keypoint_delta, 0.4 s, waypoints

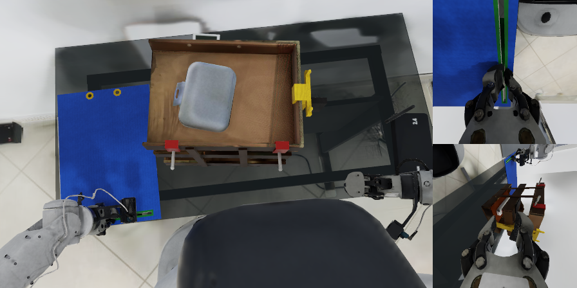R 325 832 65, -92 39 2, -39 -91 14, 39. L -318 1034 -12, 16 99 4, 13 2 -99, 0. Camera 1056, 0 98 20, 100 0 0

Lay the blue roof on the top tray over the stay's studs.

R500500500502504500498496501 L507502450499499497499500497
